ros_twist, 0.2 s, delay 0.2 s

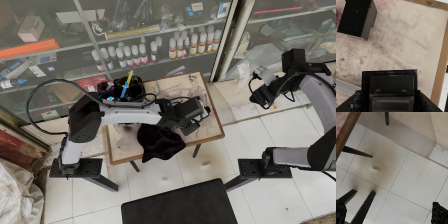R 268 -369 159, 30 24 -92, 63 -78 1, 79. L 175 -96 72, 28 -44 -85, -88 -47 -4, 48. Camera -182 1 837, 48 1 -88, 0 -100 -1

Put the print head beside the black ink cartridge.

right_twist: {linear: {x: 0.000, y: 0.000, z: 0.000}, angular: {x: 0.00, y: 0.00, z: 0.00}}
right_gripper: {position: 0.079}
left_twist: {linear: {x: 0.021, y: -0.044, z: -0.129}, angular: {x: -0.08, y: -0.02, z: -0.04}}
left_gripper: {position: 0.037}
